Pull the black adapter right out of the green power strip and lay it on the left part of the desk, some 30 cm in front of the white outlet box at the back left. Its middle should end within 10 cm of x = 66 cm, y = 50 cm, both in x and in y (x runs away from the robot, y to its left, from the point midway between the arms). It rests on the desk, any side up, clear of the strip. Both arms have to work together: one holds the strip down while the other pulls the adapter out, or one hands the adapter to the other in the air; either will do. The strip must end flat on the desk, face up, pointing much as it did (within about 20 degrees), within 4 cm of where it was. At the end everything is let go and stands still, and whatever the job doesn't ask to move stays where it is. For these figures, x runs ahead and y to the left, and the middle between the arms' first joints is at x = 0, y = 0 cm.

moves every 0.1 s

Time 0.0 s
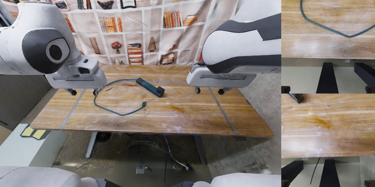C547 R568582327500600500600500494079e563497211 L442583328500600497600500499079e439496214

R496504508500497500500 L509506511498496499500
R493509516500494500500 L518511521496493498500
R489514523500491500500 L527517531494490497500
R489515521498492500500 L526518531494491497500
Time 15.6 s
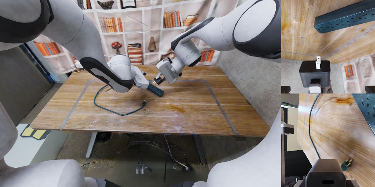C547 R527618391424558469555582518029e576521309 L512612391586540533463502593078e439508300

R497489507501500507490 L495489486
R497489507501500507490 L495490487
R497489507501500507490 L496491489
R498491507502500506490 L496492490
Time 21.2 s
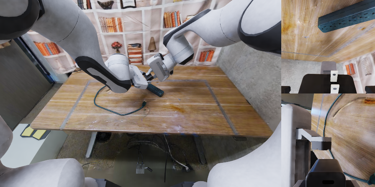C547 R510609388420552470548585520029e573516305 L511609388586540532465500594078e439505297

R498498499498501498490
R498498499
R498498499
R498498500
R498498500 L500500500500500499460
R499499500 L500500500500500499460
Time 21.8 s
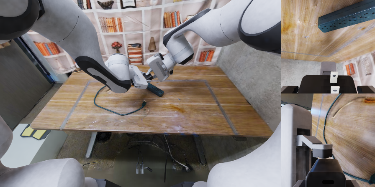C547 R510609388420552470549585520029e573516305 L511609387586539532465500594057e439505297

L500500500500500499460
L500500500500500500460
L500500500500500500460
L500500500500500500460
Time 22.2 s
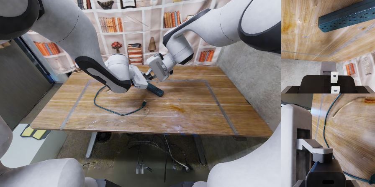C547 R510609388420552470549585519029e572515305 L511609387586539532465500594053e439505297

R501499501499500499519
R501498501499500499519
R502498501499500499519
R503498501
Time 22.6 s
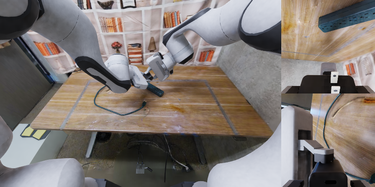C547 R510608388420553470550585519049e572515304 L511609387586539532465501594053e439505297

R508496503 L486503500
R513494504 L471506499
R516491506 L458509498
R514492505 L465507497
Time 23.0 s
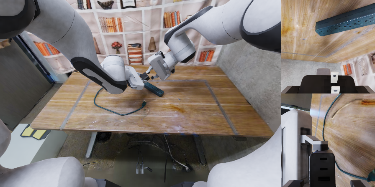C547 R512607388421554471550584518049e572514304 L505611388586539534463501593053e438505296

R514491506499499500508 L463507498499501502490
R516490507499498501508 L463506500498500505490
R518489508499498501506 L458505501497500506490
R516492508 L466503501496500505490
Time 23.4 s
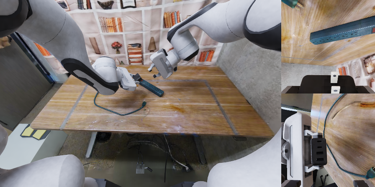C547 R515603390420553472550585518055e573514303 L492613389583541537460500591053e434504295

R517492508499498500522 L464503502495499505490
R518492508499497500522 L462504503494499506490
R520491508500497500511 L457505504494498507490
R517493506500497499500 L465505503495499506490
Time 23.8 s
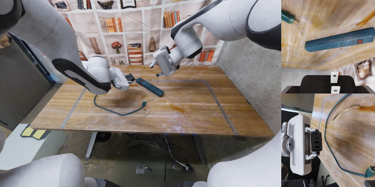C547 R518601391419552472549585517078e574514303 L482614390581545538457500590053e433504294

R518494506500497499500 L463505504495498506490
R518494505499497499500 L462506505494498507490
R520493506499496498500 L456507506493498507490
R518495505499496498500 L464506506494498507490
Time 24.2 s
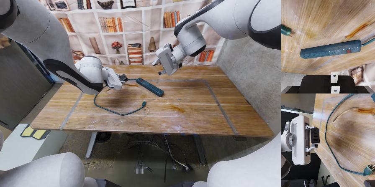C547 R522598393419552473549585517078e575513302 L469616391577550540453501588053e430503293

R514498504500496498500 L463506509494497507490
R510501503500497498500 L461507511494497507490
R507502502499496498500 L456508514494497508490
R507503501499496498500 L464506514495498507490
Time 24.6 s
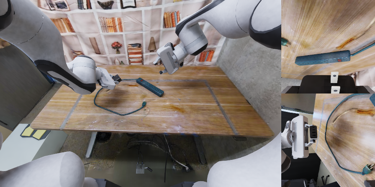C547 R524597393419552473549585517078e576513302 L457617392573555540450502587053e429503293

R507503501499496499500 L462507515495497507490
R507503502500497499500 L461510517494497507490
R507503502500497499500 L456512518494496508490
R507503502500497499500 L464512517495497507490
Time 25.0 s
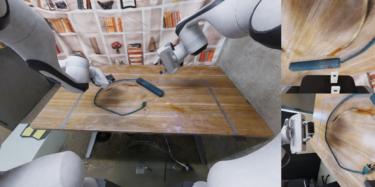C547 R524597393419552472549585517078e576513302 L446617394568560542446502584053e427504292

R507503502500497499500 L462515519495497507490
R507503502500497499500 L460519520494497507490
R506502502500497499500 L454521522493496508490
R504502502 L462520521494497506490
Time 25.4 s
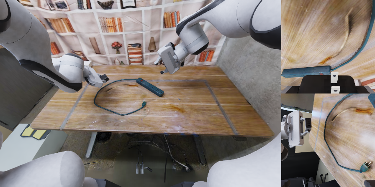C547 R525597393420553471550585518078e576513302 L435619396563565542443502582053e425505293

R501503503 L461522522494497507490
R499504502 L459523523494496507490
R499504502 L454525524494496508490
R499504502 L462522522495497507490
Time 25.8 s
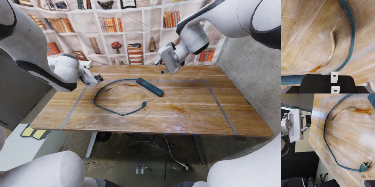C547 R526597393421554471550584519078e576513302 L424622399558569542440502580053e422507296

R499504502 L461524522495497507490
R499503502 L459526522494496507490
R499503502 L454528523493496508490
R499502502 L462525521494497507490
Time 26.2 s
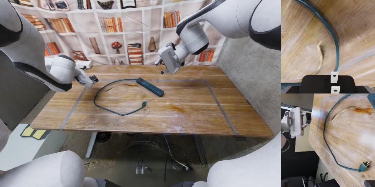C547 R526598393421553471550585519078e576514303 L413625402554573542436502577053e420511299

R498501502 L461527522495496508490
R498500501 L460530523495496508490
L456533523494496509490
L463529521494497508490
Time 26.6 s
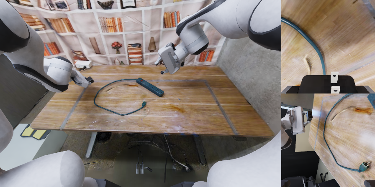C547 R526598393421553470550585519078e576514303 L402630404548577542433501574053e417515303

L463533522495497507490
L463537522495498506490
L460541523496498507490
L467536520496498506490
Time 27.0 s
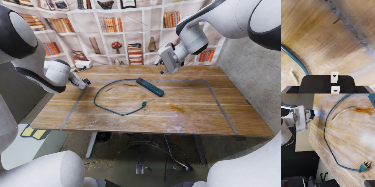C547 R525598393421553470550585519078e576514303 L393636407545579542431501572053e414521307

L471539519497499505490
L475538518497500504490
L477538517497500504490
L480534515497501504490
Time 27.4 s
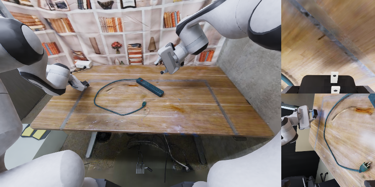C547 R525598394421553470550585519078e577514303 L388644409544580542430501571053e411528311

L483532514498501504490
L487529512498502504490
L489526511498502504490
L490524510498502504490
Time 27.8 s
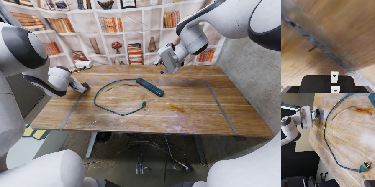C547 R525598394421553470550585519078e577514303 L386649410544580541429502571053e409532313

L491523510499502504490
L491523509499502504490
L491523509499502504490
L492523509499502504490
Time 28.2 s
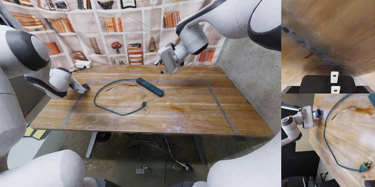C547 R525598394421553470550585519078e577514303 L385652410544580541429502571053e409534314

L492520509499502504490
L493517509499502504490
L493515509499502504490
L493514509499502504490
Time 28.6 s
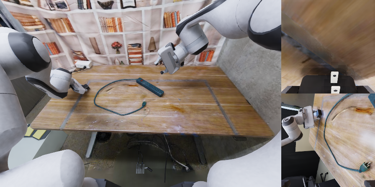C547 R525598394421553470550585519078e577514303 L385653411544580541429503571053e408535314

L494513508499502504490
L494513508499502504490
L494514508499502504490
L494514508499502504490
L494514508499502504490
L494514508499502504490
L494514508499502504490
L494512507499502504490
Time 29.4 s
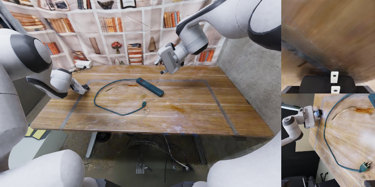C547 R525598394421553470550585519078e577514303 L384655411543581540430502572053e408537315

L496509506500501503490
L500500500500500500490
L500500500
hold
hold
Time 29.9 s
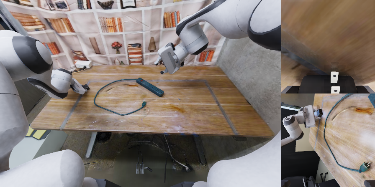C547 R525598394421553470550585519078e577514303 L383655412543581540431501572053e408538315

L500498499500500500526
L500496499500500500526
L496474495500500500525
L492452491500500500505
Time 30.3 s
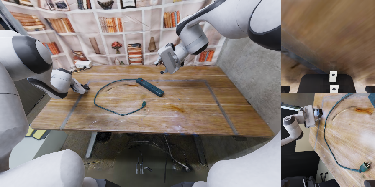C547 R525598394421553470550585519078e577514303 L383655412543581540431501572079e408538315

L488431487
L488417480
L495435477
L502458477497500498500
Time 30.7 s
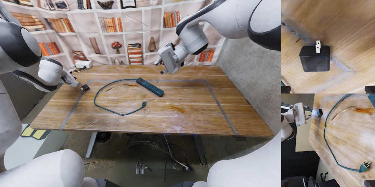C547 R525598394421553470550585519078e577514303 L377635413541580543431497572078e409528310

L508481479496500498500
L510495482496500498500
L509498485496500498500
L508496487497500498500
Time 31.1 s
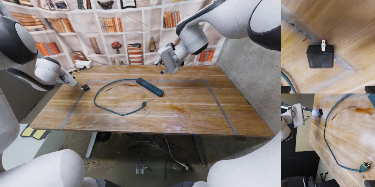C547 R525598394421553470550585519078e577514303 L377633411542581542431499572078e409525308

L507494489497500498500
L507494489
L507494489
L507494489
L507494489
L506494489
L505493490
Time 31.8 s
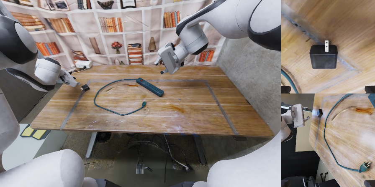C547 R525598394421553470550585519078e577514303 L378634410543581541431500572078e409525308

L504492492
L503493494
L502494494
L502495495
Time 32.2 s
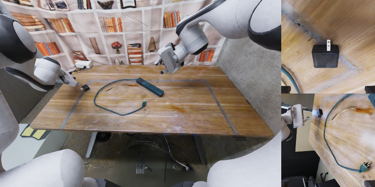C547 R525598394421553470550585519078e577514303 L379633409543581540431501572078e410524308

L502495495
L502495495
L502495495
L502495495
L502495495
L501497496
L501498498
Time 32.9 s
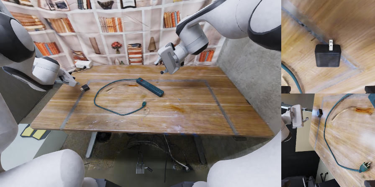C547 R525598394421553470550585519078e577514303 L379632408543581540431501572078e410523307

hold
hold
hold
hold
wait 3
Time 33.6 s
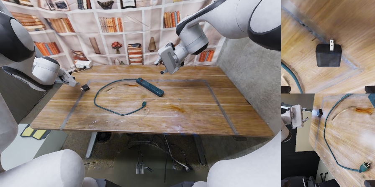C547 R525598394421553470550585519078e577514303 L379632408543581540431502572078e410522307

hold
hold
hold
hold
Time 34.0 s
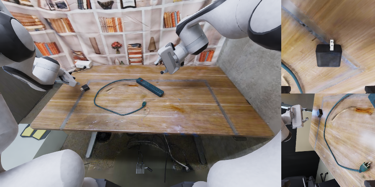C547 R525598394421553470550585519078e577514303 L379632408543581540431502572078e410522307

hold
hold
hold
hold
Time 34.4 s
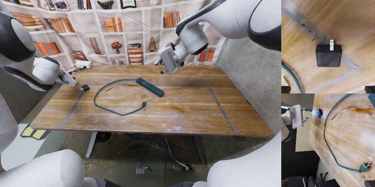C547 R525598394421553470550585519078e577514303 L379632408543581540431502572078e410522307

done
